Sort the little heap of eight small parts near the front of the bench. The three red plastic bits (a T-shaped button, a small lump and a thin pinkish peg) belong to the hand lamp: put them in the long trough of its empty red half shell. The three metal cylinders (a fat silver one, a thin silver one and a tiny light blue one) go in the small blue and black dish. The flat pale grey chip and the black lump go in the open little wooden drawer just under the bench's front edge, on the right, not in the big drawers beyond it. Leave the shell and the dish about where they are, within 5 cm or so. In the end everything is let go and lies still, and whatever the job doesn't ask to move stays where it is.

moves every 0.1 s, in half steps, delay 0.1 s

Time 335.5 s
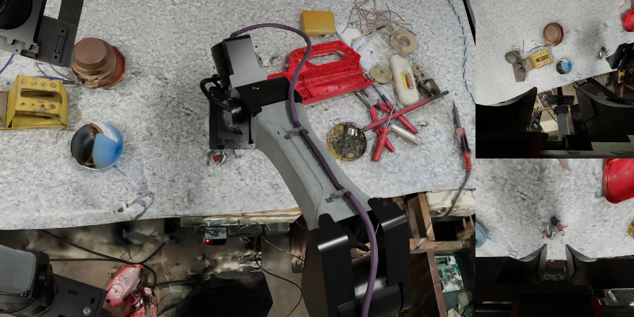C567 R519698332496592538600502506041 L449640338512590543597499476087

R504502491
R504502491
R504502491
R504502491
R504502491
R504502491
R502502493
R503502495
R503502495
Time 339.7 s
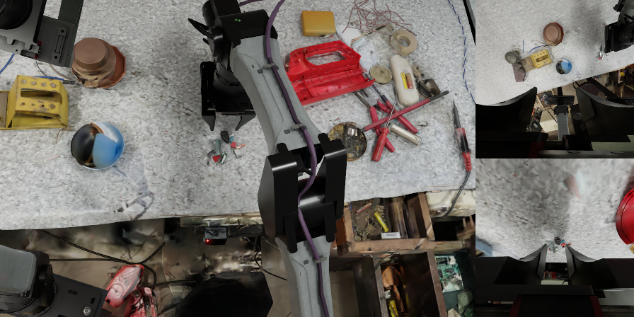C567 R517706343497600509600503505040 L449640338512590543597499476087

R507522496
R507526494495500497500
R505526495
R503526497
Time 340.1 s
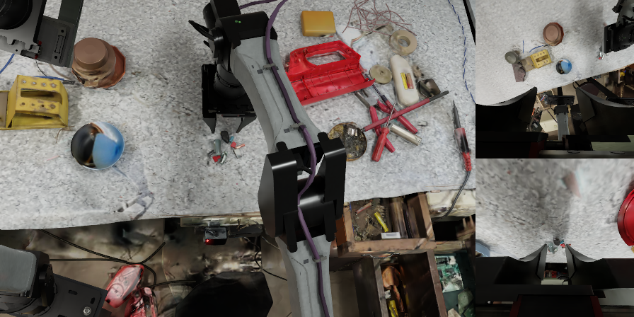C567 R517708342497600507600502505040 L449640338512590543597499476087

R504520499
R504516499
R502514501
R502514501
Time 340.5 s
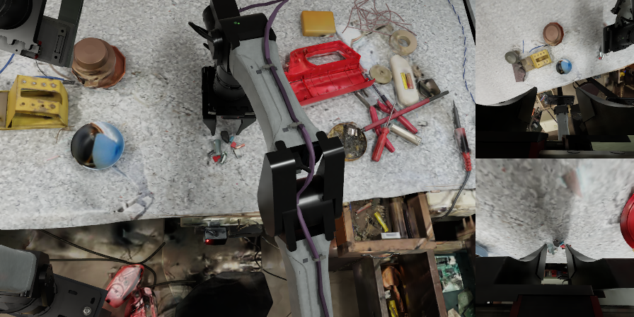C567 R517709342498600506600502505040 L449640338512590543597499476087

R503514503
R503514503
R503514503
R503514503
R503514503
R501512504
R499508506
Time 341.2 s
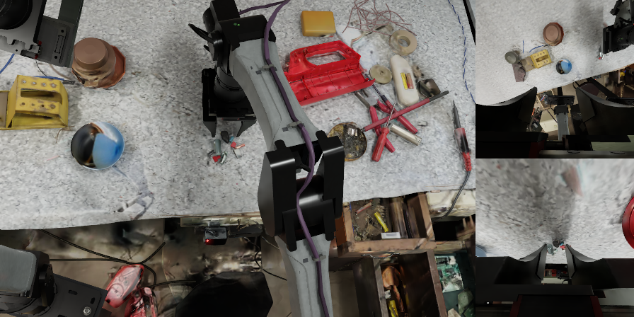C567 R518710341498600505600502505040 L449640338512590543597499476087

R499504506
R499502504
hold
hold
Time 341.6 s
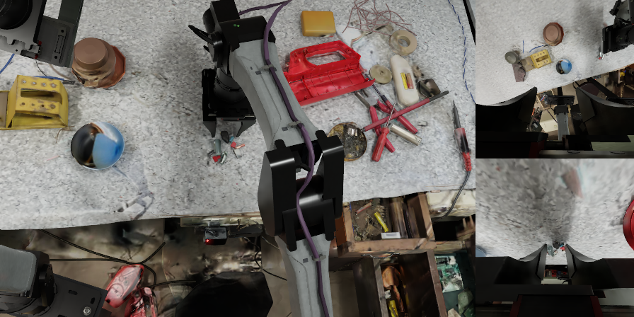C567 R518710342498600506600502505040 L449640338512590543597499476087

hold
R500502502
R500504502500500498500
R500502502500500498495
R500500502500500498495
R501496504502500500495
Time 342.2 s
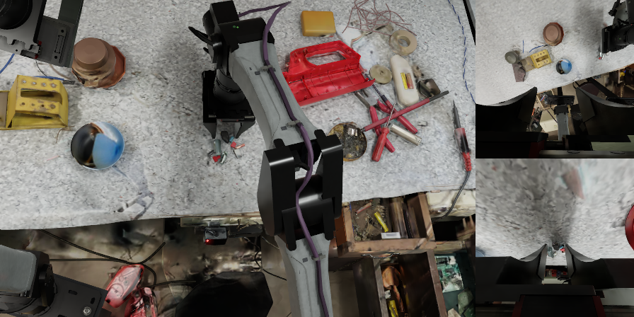C567 R518712341498600505600502505038 L449640338512590543597499476087

R501492504502500500495
R499490504502500500495
R501490504502500500495
R501490504502500500495
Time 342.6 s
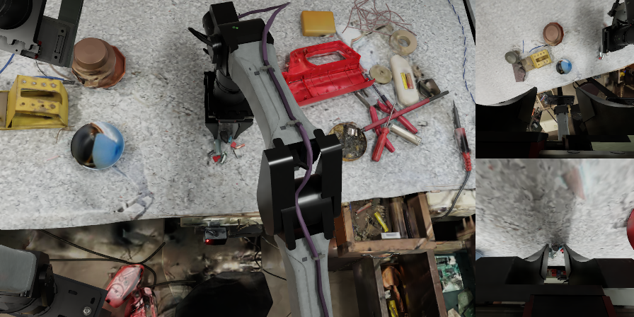C567 R518712341498600505600502505031 L449640338512590543597499476087

R499490504502500500495
R501490504502500500495
R499490504502500500495
R501490504502500500495
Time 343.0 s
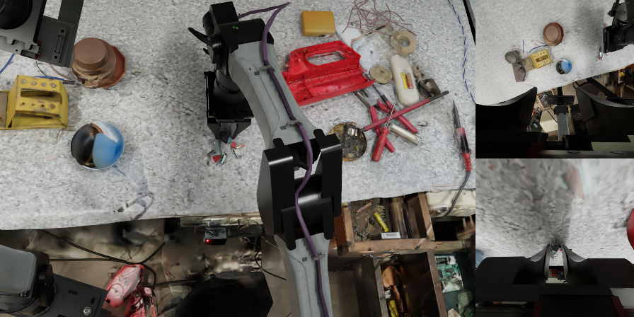C567 R518712341498600505600502505024 L449640338512590543597499476087

R501490504502500500495
R501490504502500500495
R499490504502500500495
R501490504502500500495
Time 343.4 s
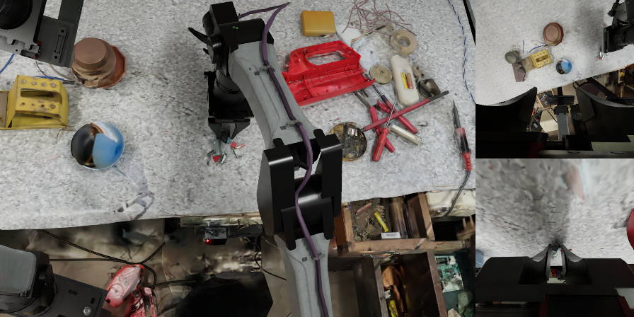C567 R518712341498600505600502505021 L449640338512590543597499476087

R501490504502500500508
R501490504
R499490504
R499490504
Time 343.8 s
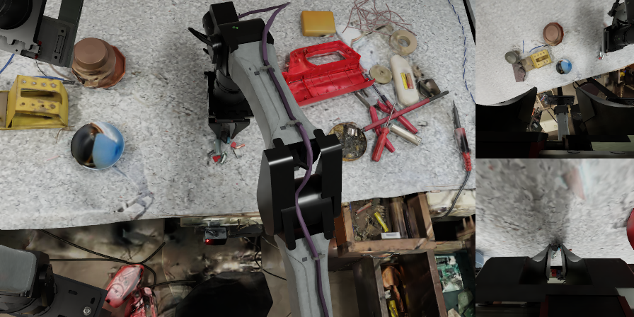C567 R518712341498600505600502505020 L449640338512590543597499476087

R502476500
R503462495498500499500
R504446493
R503436489
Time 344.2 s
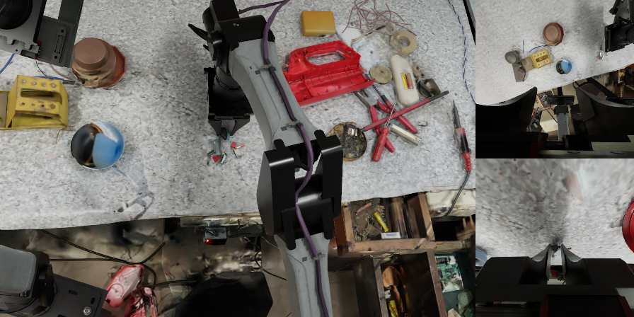C567 R517709343497600507600502505020 L449640338512590543597499476087

R507442480495500497500
R508452475493500496500
R508476475491500496500
R506486484
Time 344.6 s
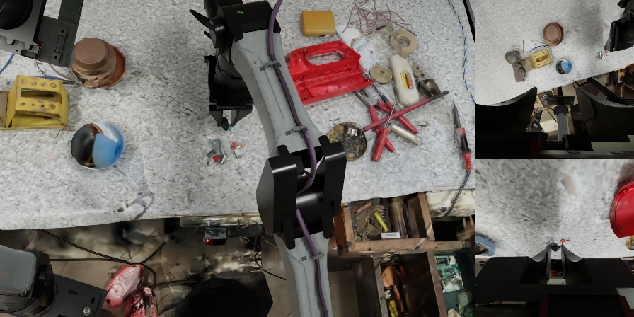C567 R517702343497600509600503505020 L449640338512590543597499476087

R505500488495500497500
R503502489
R503502489
R504502491
R503502489
R503502489
R503502489
R503502489
R504502491
R504502491
R504502491
R504502491
R504502491
R504502491
R504502491
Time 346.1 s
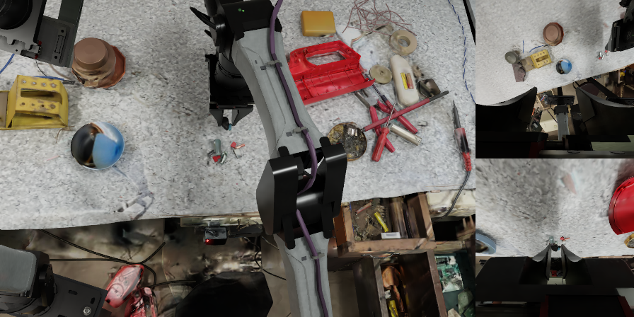C567 R517701343497600508600503505020 L449640338512590543597499476087

R504502493
R503502495
R503502495
hold
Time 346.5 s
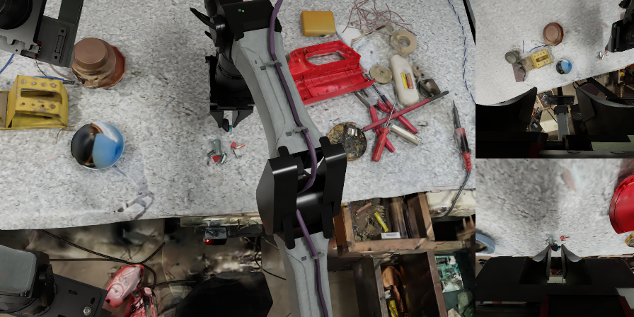C567 R517701342497600507600502505020 L449640338512590543597499476087

hold
hold
hold
hold
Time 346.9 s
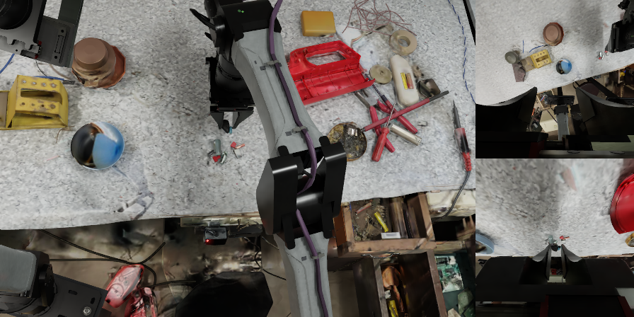C567 R518701342498600506600502505020 L449640338512590543597499476087

R500496502
R499496502
R499496502
R500504525509498504500
R499510548516496506500
R502534549514496505500
R503550547512498505500
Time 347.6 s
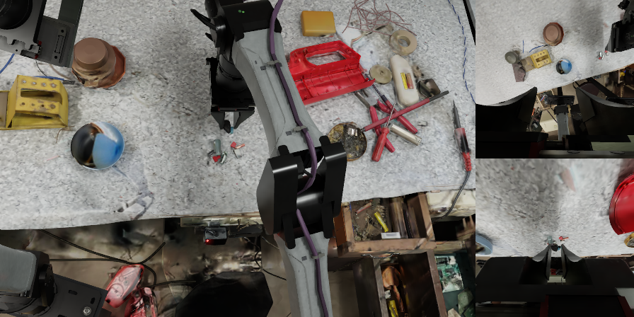C567 R518702343498600506600501506020 L449640338512590543597499476087

R499550539510498506500
R494522532516498508500
R490496533525498510500
R487490530523498509500
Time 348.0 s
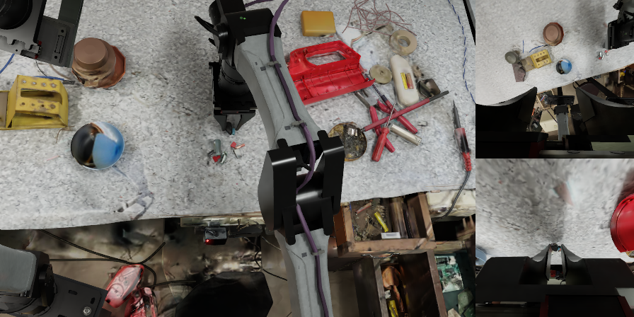C567 R520711344498600505600501506021 L449640338512590543597499476087

R482472537525500510500
R480478536520500507500
R482482529516500506500
R481488525514500507500
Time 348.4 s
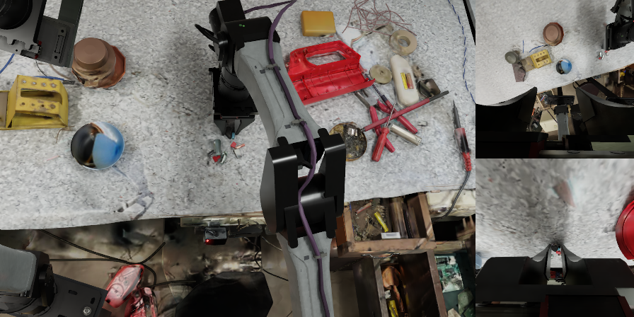C567 R520712344498600507600502506021 L449640338512590543597499476087

R481494523512502505500
R481498521512502505500
R483498523512502505514
R483496525512502505513
R485496522511500503509
R489498523511500503500
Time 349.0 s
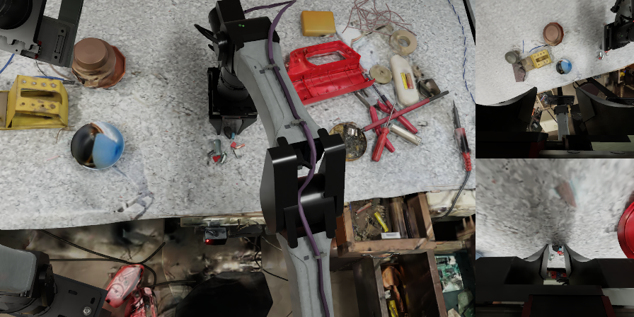C567 R519712344497600507600503505032 L449640338512590543597499476087

R488498526513500503500
R488498526513500503500
R489498523511500503500
R489498523511500503500
R489498523511500503500
R487498524511500503500
R487498524511500503500
R487498524511500503500
R488498526513500503500
R488498526513500503500
R489498521511500503500
R489498521511500503500
R489498521511500503500
R489498521511500503500
R489498521511500503500
R489498521511500503500
R491498521511500501500
R491498521511500501500
R490498519509500502500
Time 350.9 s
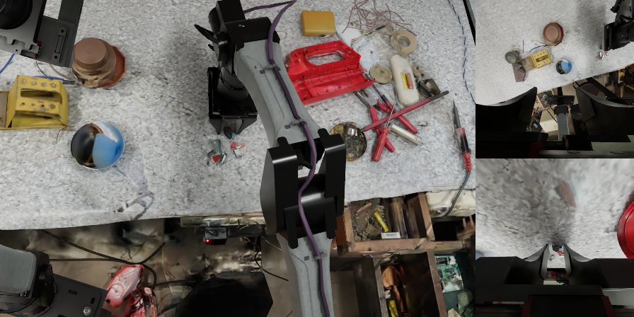C567 R519712344497600508600502505033 L449640338512590543597499476087

R492498518509500502500
R492498516509500502500
R492498516507500502500
R492498516507500502500
R492498516507500502500
R492498516507500502500
R492498516507500502500
R492498516507500502500
R492498516507500502500
R492498516507500502500
R491498515507500502500
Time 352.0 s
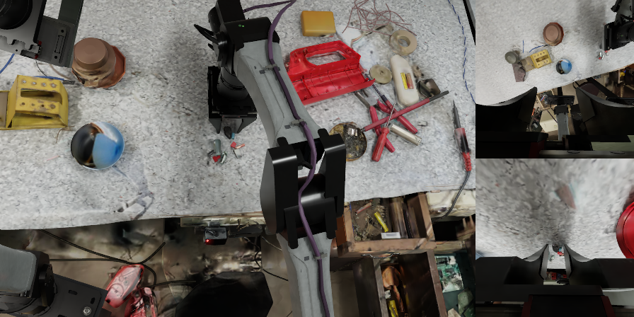C567 R519712345497600509600503505033 L449640338512590543597499476087

R494498508
hold
R499500494
R500500490
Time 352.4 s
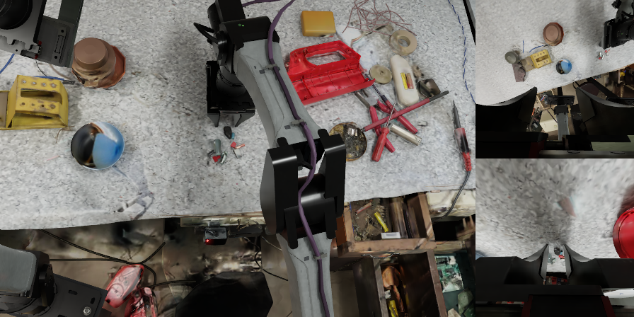C567 R518712348496599514600504505033 L449640338512590543597499476087

R501500485494500499500
R502500485494500499500
R502500485493500498500
R502500485493500498500
R502500485493500498500
R503478487500500500500
R506456490505498503500
R505466486502498501500
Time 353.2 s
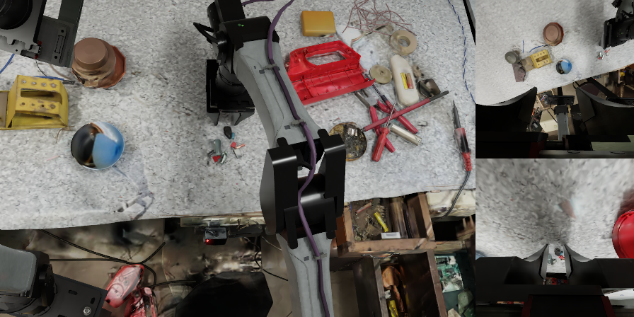C567 R518712349496599515600504505033 L449640338512590543597499476087

R506476484500500500500
R506480482496500501500
R505486480
R505492478494500499500
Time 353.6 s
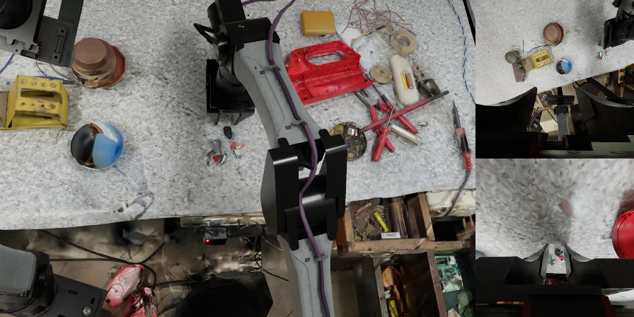C567 R518712349495599516600504505033 L449640338512590543597499476087

R506498476491500498500
R506498476491500498500
R506500476489500499500
R506502476489500499500
R506502476489500499500
R506502476489500499500
R506502476489500499500
R506502476489500499500
R505502478491500498500
R505502478491500498500
R505502478491500498500
R505502478491500498500
R505502478491500498500
R505502478491500498500
R505502480491500498500
R505502480491500498500
R505502480491500498500
R505502480491500498500
R505502480491500498500
R503474487498500500500
R502446491505500503500
R503456487500498502500
